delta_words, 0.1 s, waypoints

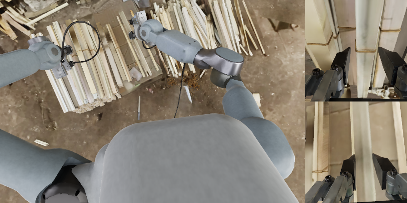R -114 1055 537, -37 86 36, 89 22 40, 26. L -404 900 377, -16 89 43, -94 0 -35, 40. Camera 1206, 0 99 15, 100 0 0

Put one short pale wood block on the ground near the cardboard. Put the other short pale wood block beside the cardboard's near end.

R right 9 down 40 away 5 tipright 1 close 26 L left 2 up 1 away 1 tipaway 0 open 1
